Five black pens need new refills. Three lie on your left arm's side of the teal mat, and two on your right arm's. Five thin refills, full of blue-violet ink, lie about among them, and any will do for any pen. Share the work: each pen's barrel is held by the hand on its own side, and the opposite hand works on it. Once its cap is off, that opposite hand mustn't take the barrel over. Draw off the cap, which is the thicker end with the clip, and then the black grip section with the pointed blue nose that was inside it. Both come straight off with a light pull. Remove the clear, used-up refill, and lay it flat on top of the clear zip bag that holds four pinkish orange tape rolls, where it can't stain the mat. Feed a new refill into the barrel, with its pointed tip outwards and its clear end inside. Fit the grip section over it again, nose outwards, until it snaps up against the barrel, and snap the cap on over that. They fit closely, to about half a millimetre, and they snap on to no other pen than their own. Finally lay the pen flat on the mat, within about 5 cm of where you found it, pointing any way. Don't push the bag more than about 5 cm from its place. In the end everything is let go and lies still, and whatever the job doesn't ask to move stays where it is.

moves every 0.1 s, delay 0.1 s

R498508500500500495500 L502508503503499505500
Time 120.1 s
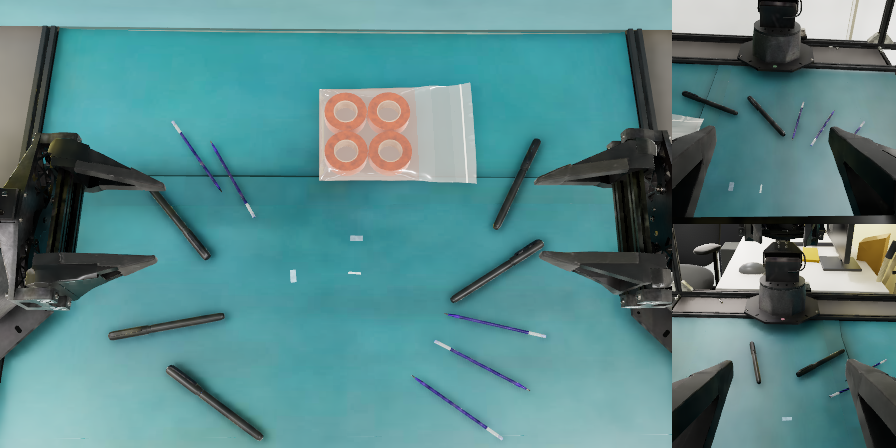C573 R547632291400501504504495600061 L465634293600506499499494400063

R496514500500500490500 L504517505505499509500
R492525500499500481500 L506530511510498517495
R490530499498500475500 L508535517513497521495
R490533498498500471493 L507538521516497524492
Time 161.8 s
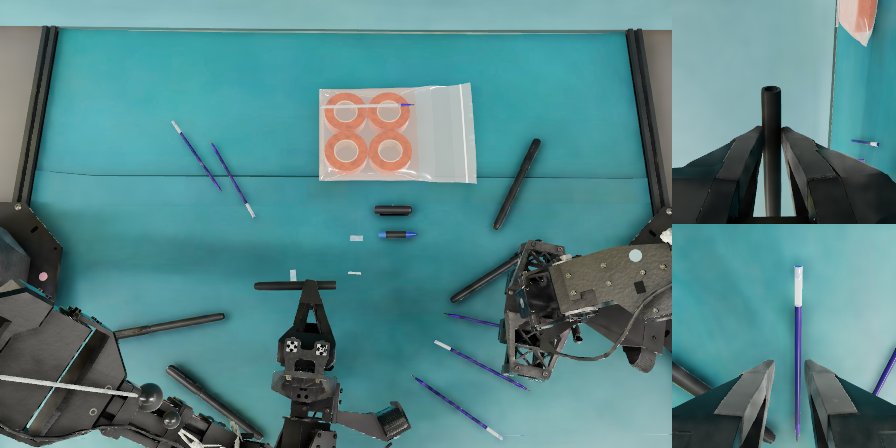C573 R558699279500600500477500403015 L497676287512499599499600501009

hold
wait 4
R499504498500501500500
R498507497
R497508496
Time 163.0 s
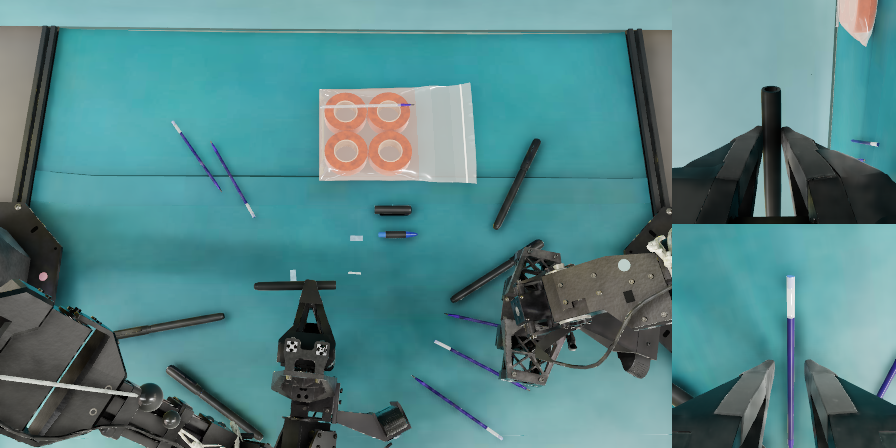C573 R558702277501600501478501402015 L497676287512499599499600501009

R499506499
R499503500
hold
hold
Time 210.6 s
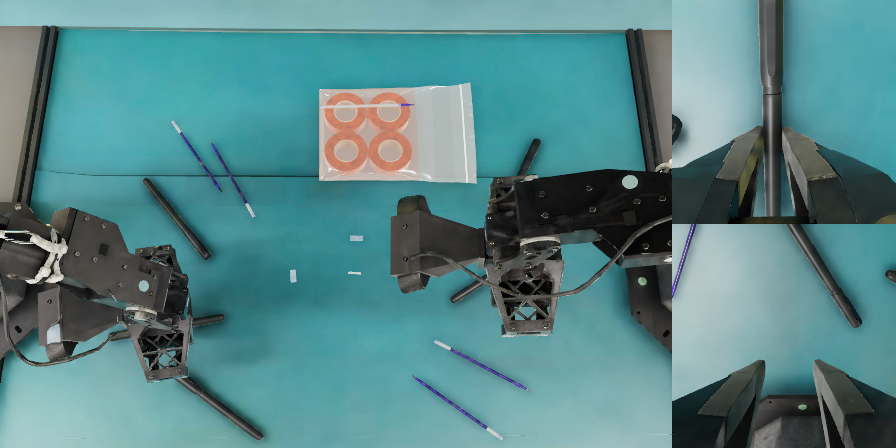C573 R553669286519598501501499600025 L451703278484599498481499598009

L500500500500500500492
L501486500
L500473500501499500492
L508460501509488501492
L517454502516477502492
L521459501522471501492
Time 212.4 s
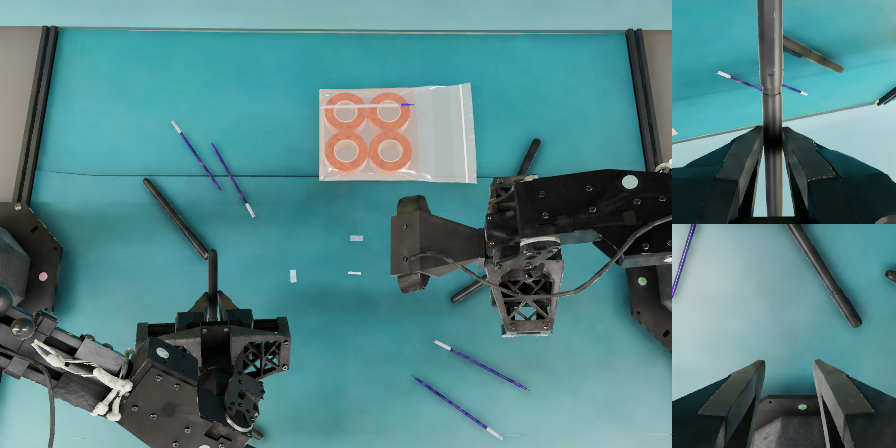C573 R553669286519598501501499600025 L470678283480570568402484487009

L525489501525483467492
L525489500523485465492
L526490500522486463492
L526490501521487461492
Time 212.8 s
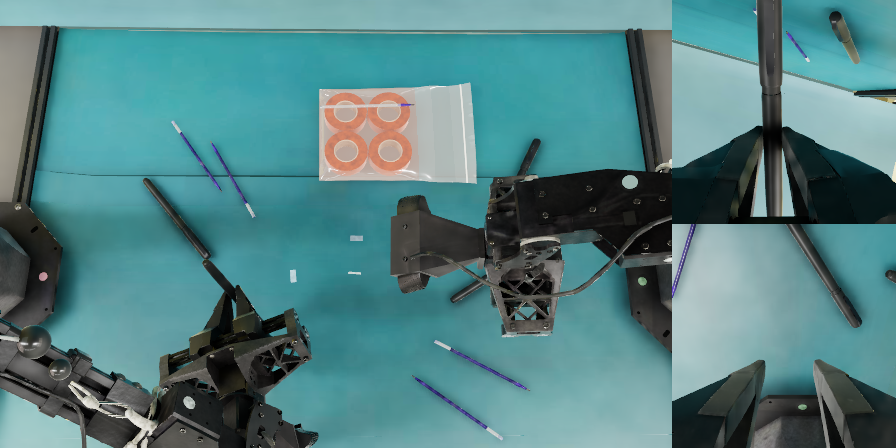C573 R553669286519598501501499600025 L476676285487554583410529468009

L527490501521489460492
L527490501520491459492
L527490501520492458492
R487495500500500495500 L528490501518494456492
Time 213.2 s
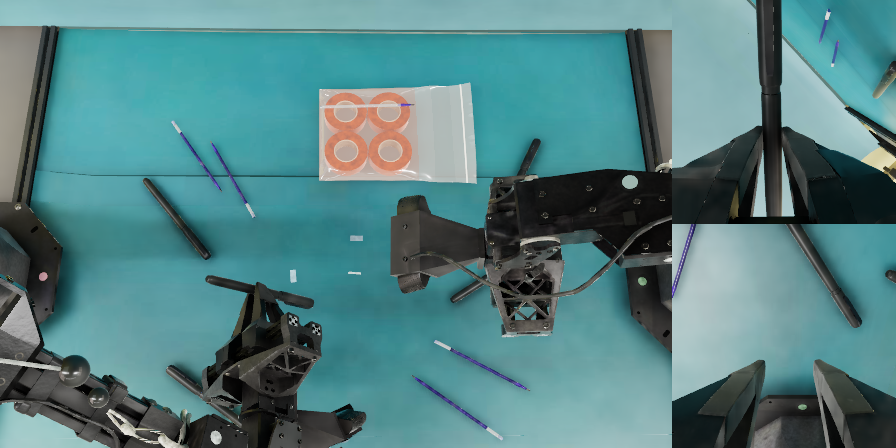C573 R553669286519598501501499600025 L483675286495535593440573469009

R474489501500499491500 L528491501518495456492
R454480502501498484500 L530491501516498455492
R440474504501497480500 L531492501516499454492
R439478503501497480500 L534493501515501453492
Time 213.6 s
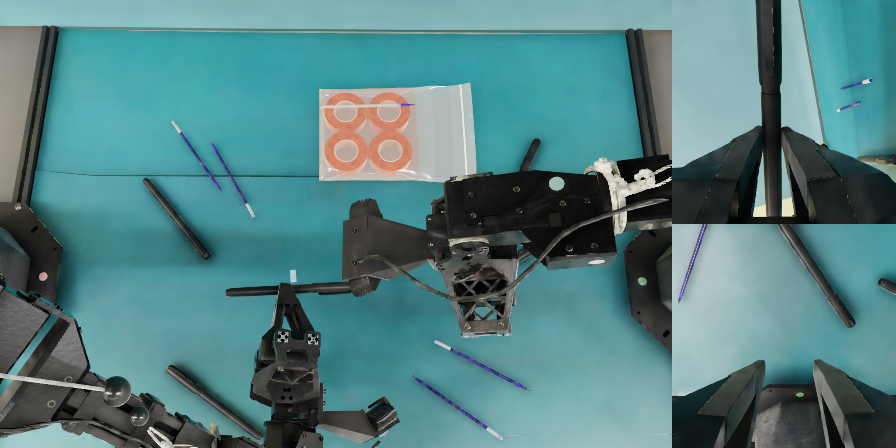C573 R542665286533595501499499600025 L491675286504516599486598485009

R445484502500498482500 L536493504514502453492
R458499499500499490500 L537494506511503459492
R470511497500499496500 L536496506509503466492
R480512496 L531496505506502477492
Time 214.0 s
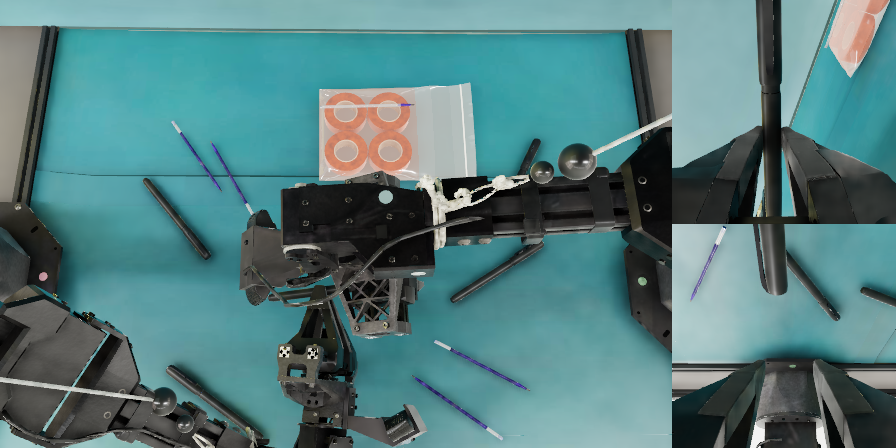C573 R525664286551586502497499600025 L502677286510498599534594499009

R487509496 L525495504503501485492
R493501496 L516492502501501491492
R496496496 L510490501500501493492
R497493496500499503500 L506489501500500494492
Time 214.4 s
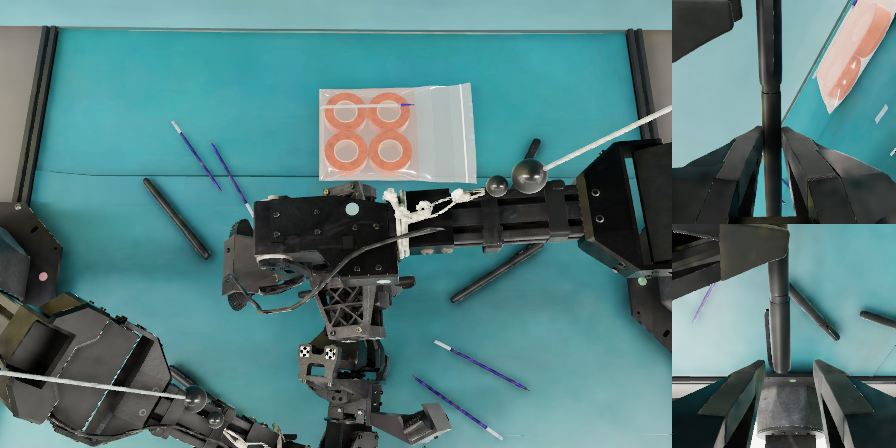C573 R521669286552585502497499600025 L508679287511493599545589502009

R498492496 L506489502500500494492
R499493497 L505489501500500495492
R500493498 L505489501500501495492
R500494500 L504491502500500496492
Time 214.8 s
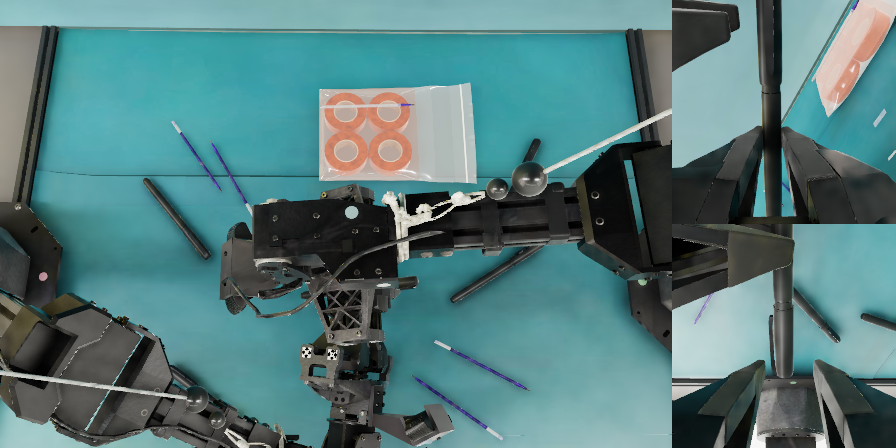C573 R520669286551586503496499600025 L508678287511492599547588502009

R500494500 L502492501499500496492
R500495500 L501494501
R500496500 L501494500
L501494500
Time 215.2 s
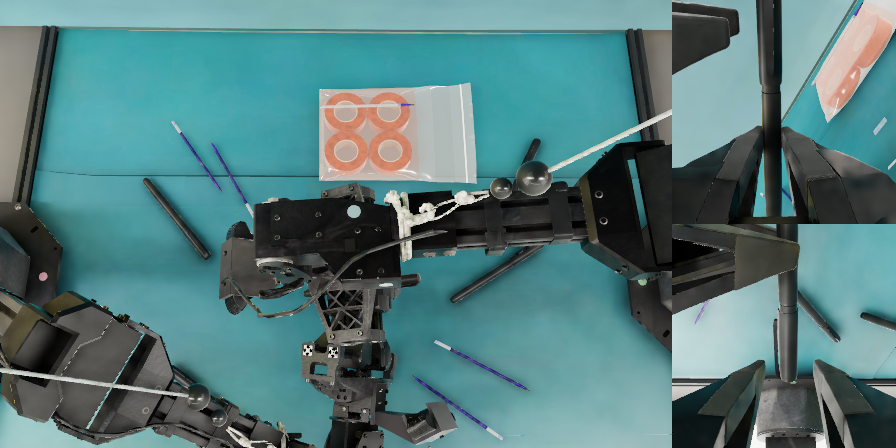C573 R520668286550586503496499600025 L509678287511492599549587502009

L500495499
L500496499
hold
hold
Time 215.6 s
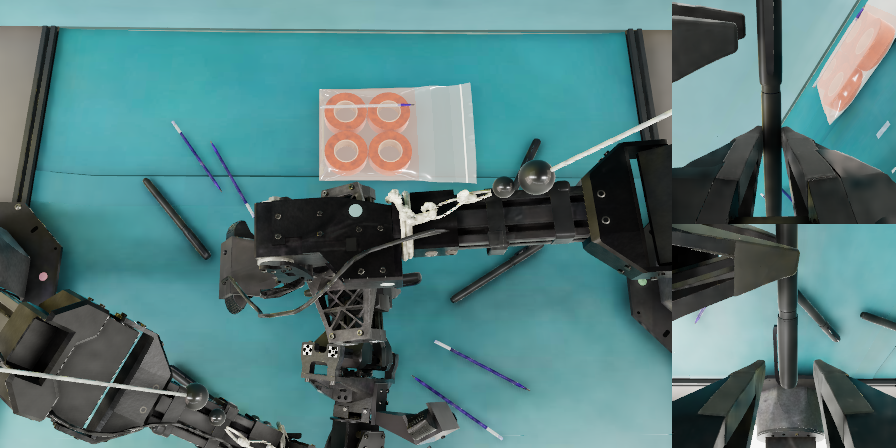C573 R520668286550587503496499600025 L509676287510493599550587501009

hold
R504506499
R507512499500500499500
R509515499
R509515499
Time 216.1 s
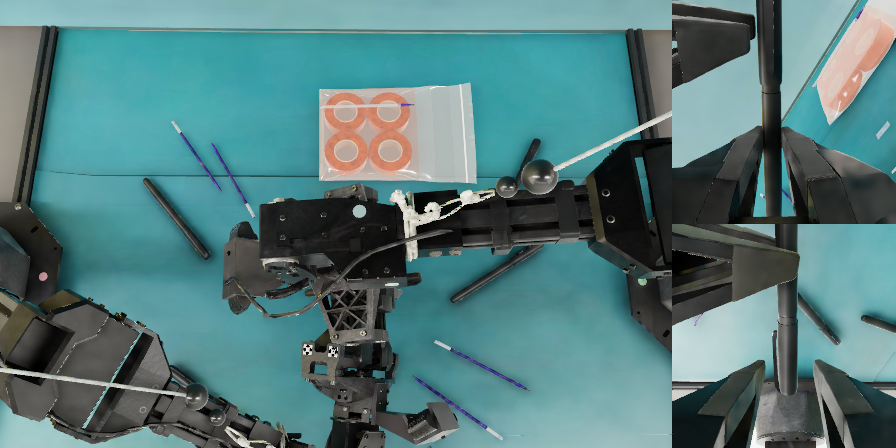C573 R521669286550587503496499600025 L509676287511493599550587501009

R507509499
R504505499
R502501499
R501500499
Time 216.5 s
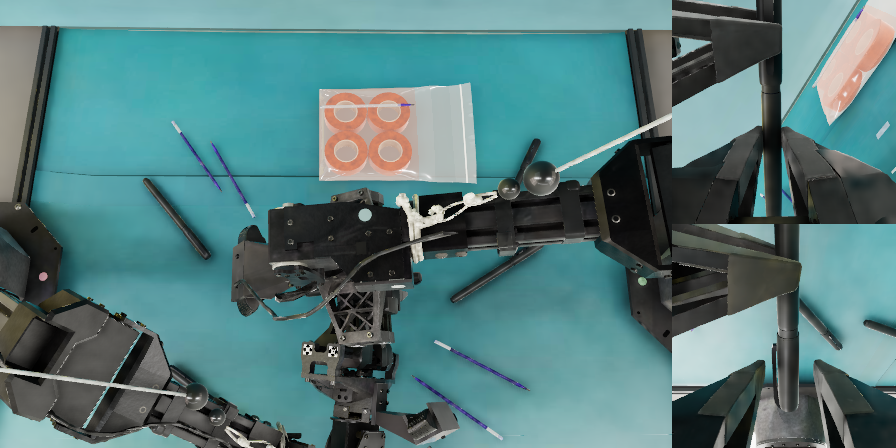C573 R523672286550587503496499600025 L509676287511493599550587501009

R501501499500500498474
R500500499500500499474
R500502499500500499487
R500502500500500499489
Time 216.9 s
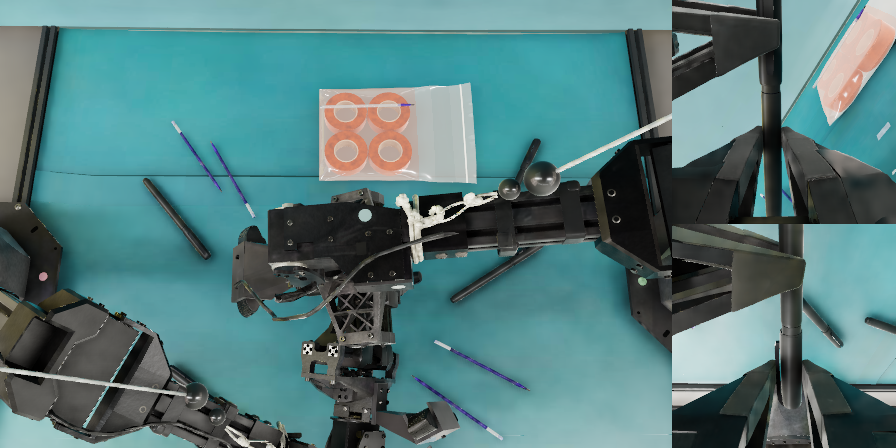C573 R523671285550586503496499600012 L509676287511493599550587501009

R500503501501500499489
R500503500500500499489
R504500500
R507498500
R515493500
R523488501
R526486501
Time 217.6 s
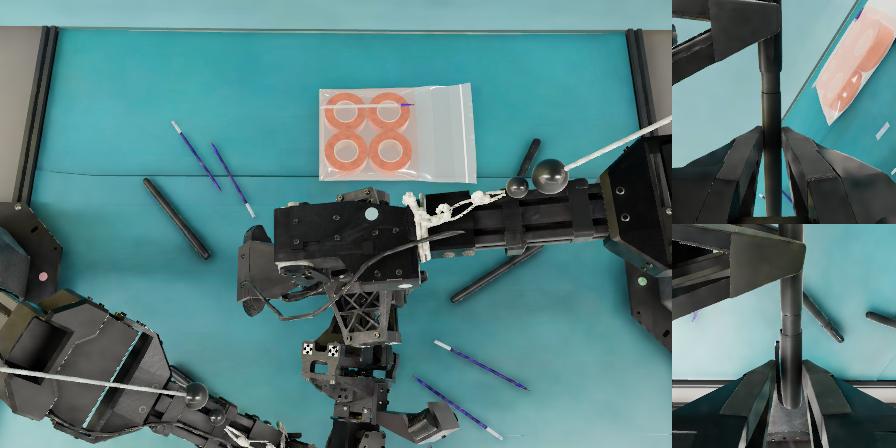C573 R525670285551586503496499600012 L509676287511493599550587501009

R526485501
R521489501
R517492501
R510497500
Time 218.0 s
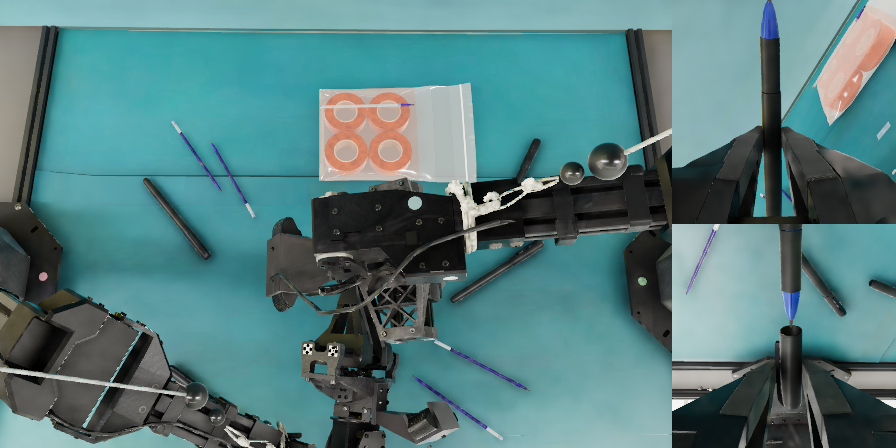C573 R533665286551586503496499600012 L509676287510493599550587501009

R506500500
R504502500
R503502500
R503501500
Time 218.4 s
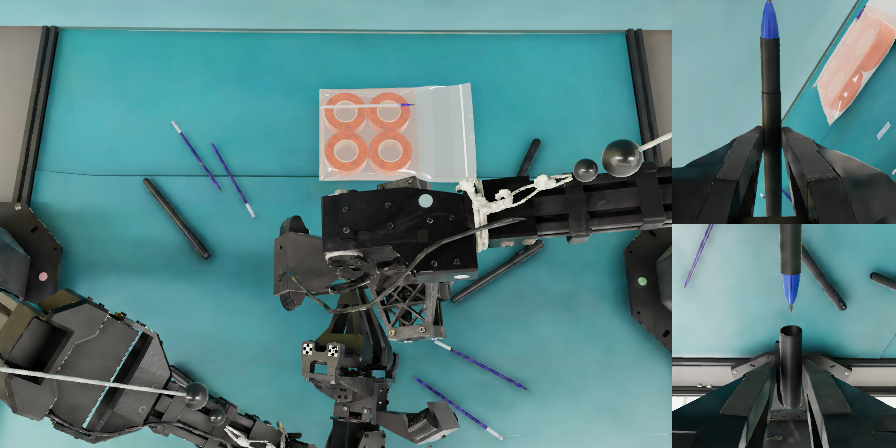C573 R534664286551586503496499600012 L509676287510493599550587501009

R503501500
hold
hold
hold
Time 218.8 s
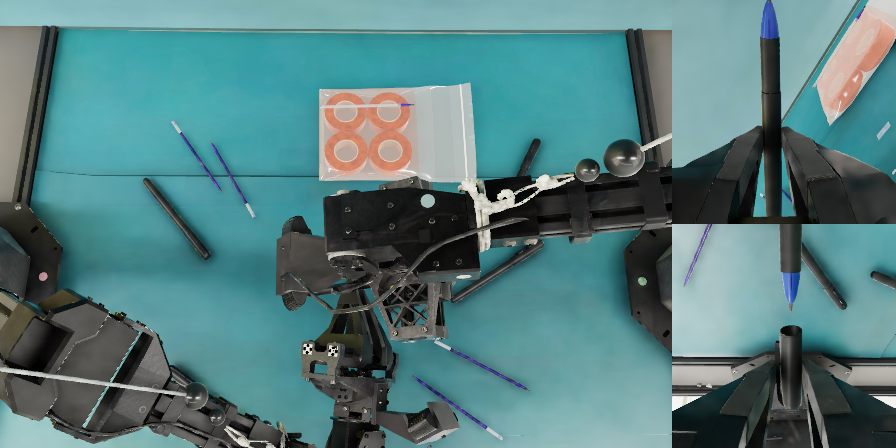C573 R534665286551586503496499600012 L509676287510493599550587501009

hold
R500503512500501502490
R500506524500501506490
R499511544500501510490
R499514560500502513490
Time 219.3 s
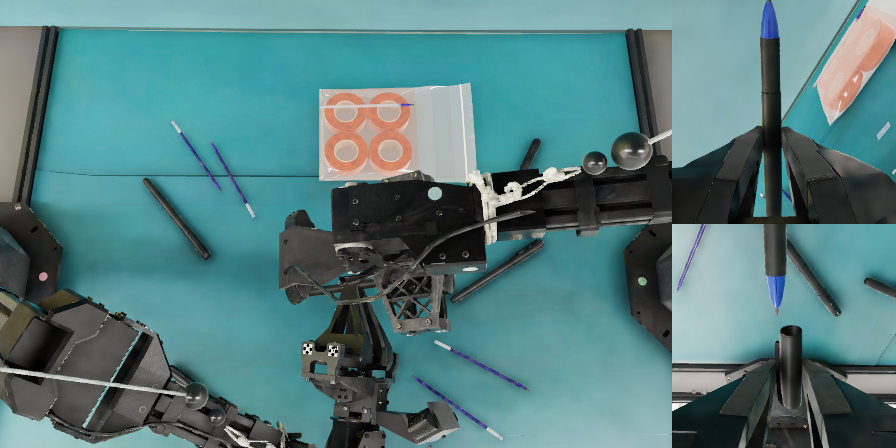C573 R535666289547588503495500600012 L509676287510493599550587501009

R494525563500504517490
R490535559500504520490
R484549542500503523490
R479558528500503524490
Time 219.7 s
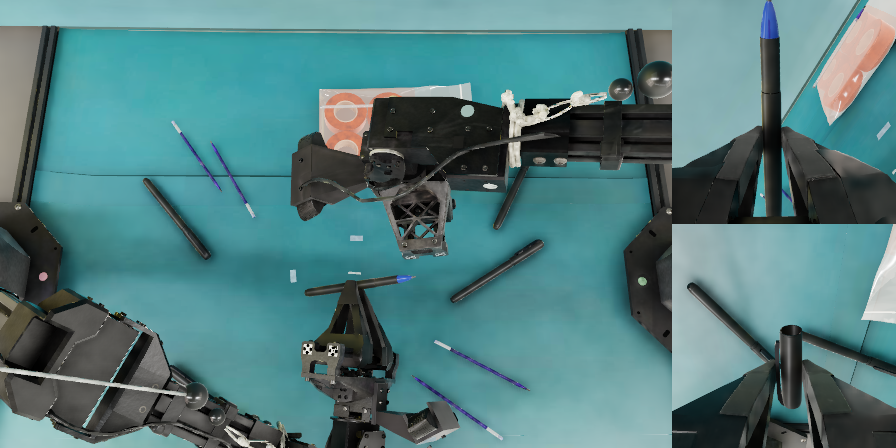C573 R533675309528596501499499600012 L509676287510493599550587501009

R479556517500502522490
R482552512500502519490
R489544509500502511490
R496541506500501503490
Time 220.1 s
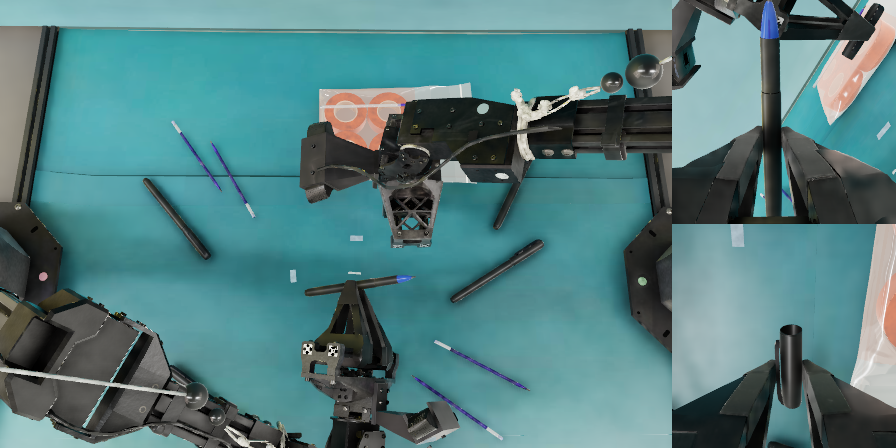C573 R526692314501600501500499600012 L509676287510493599550587501009

R500533504
R501527502
R502519503
R502514503
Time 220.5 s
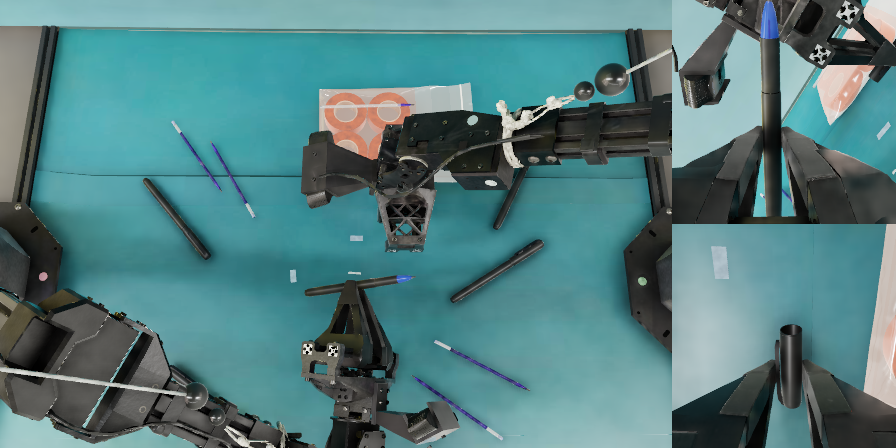C573 R525700315499600502501498600012 L509676287510493599550587501009

R502510502
R502510502
R503509502499501498515
R503510502499501498515
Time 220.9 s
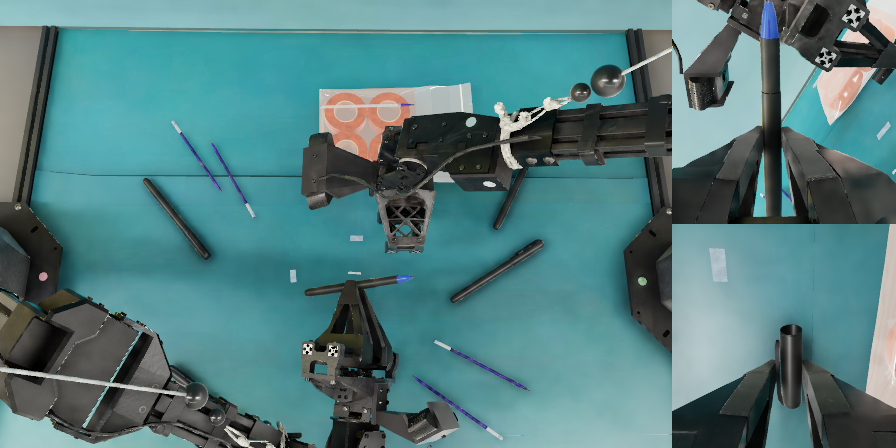C573 R525701315499600502501498600013 L509676287510493599550587501009

R502507502499501499512
R501504502
R500502501
hold
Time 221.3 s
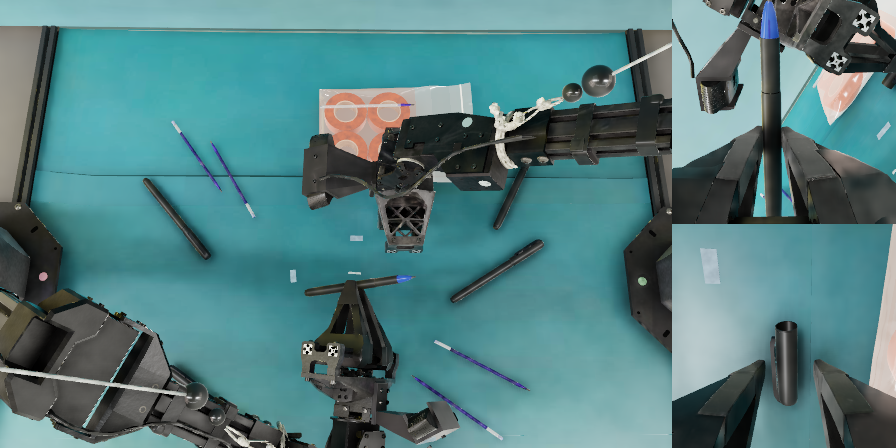C573 R525703316500600501501499600025 L509676287510493599550587501009

hold
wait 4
R500487501
R501476500
R495456492501499496500
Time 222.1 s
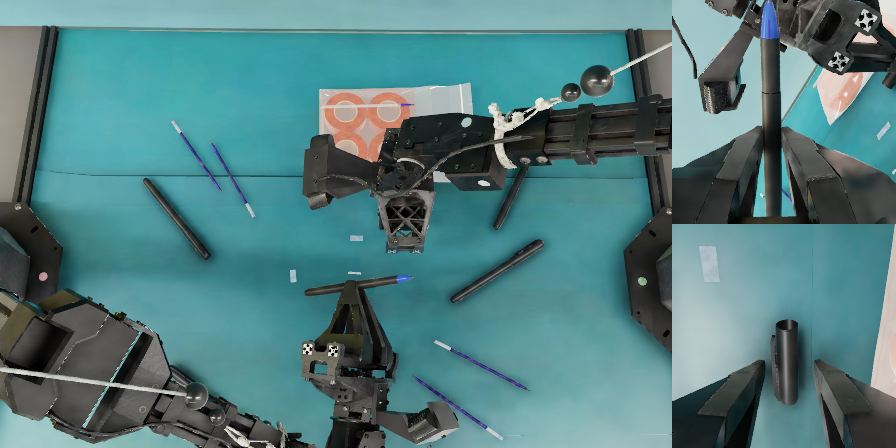C573 R526703315502600500501500600025 L509676287510493599550587501009

R487439485501499494500
R480432471501497488500
R476432460501496485500
R478440451501495481500
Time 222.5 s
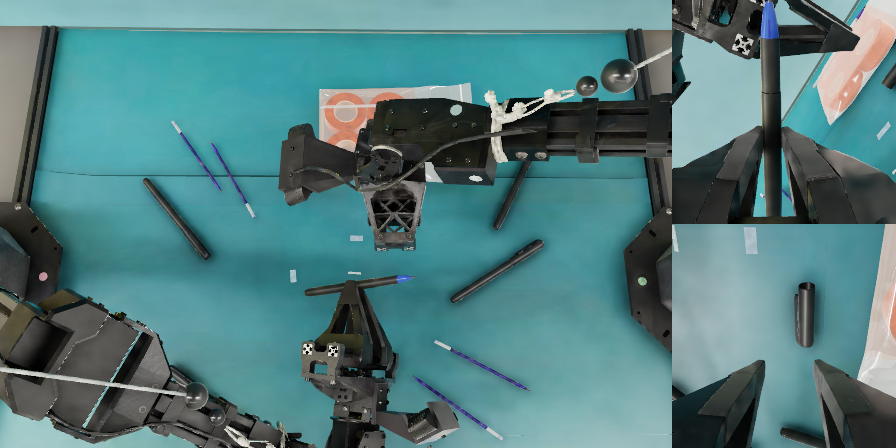C573 R523685310514599500502500600025 L509676287510493599550587501009

R480446449501496480500
R488463446501496483500
R495477446501497487500
R502495460501498493500
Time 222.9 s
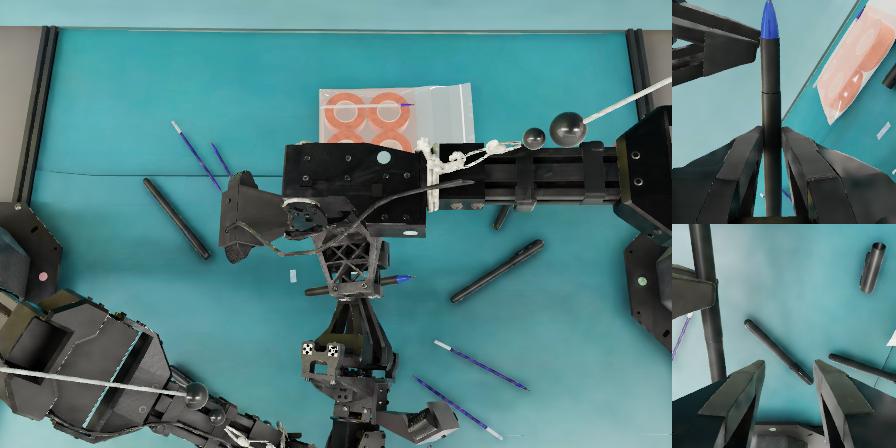C573 R517670294536593502498499600025 L509676287510493599550587501009

R508507475500498496500
R508511490
R508511497
R505502498
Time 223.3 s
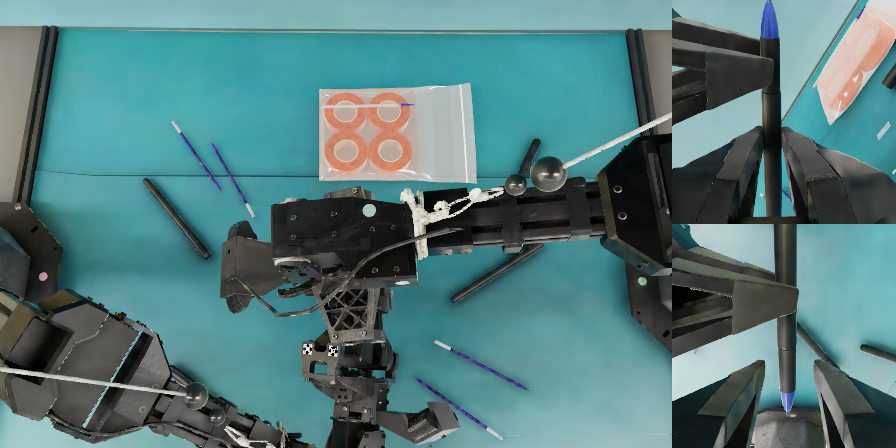C573 R519673286542591502496499600025 L509676287510493599550587501009

R503496498
R501492499
R501491498
R501491499
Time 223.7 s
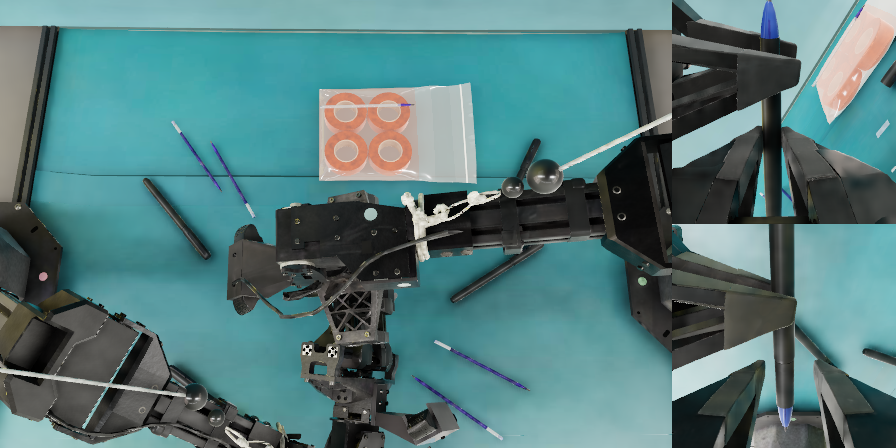C573 R520675286542591502496499600025 L509676287511493599550587501009

R500490498
R500491498
R500494499
R500496499
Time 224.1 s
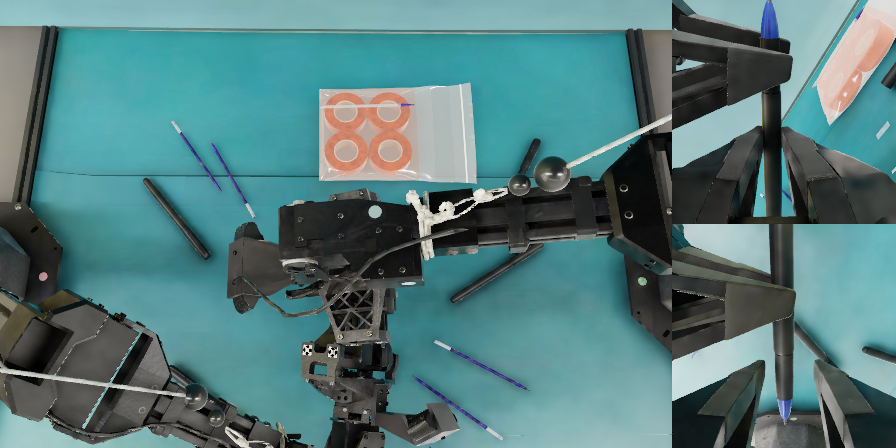C573 R520674286541591502496499600025 L509676287511493599550587501009

R500498498
hold
hold
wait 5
R499500500500500501490
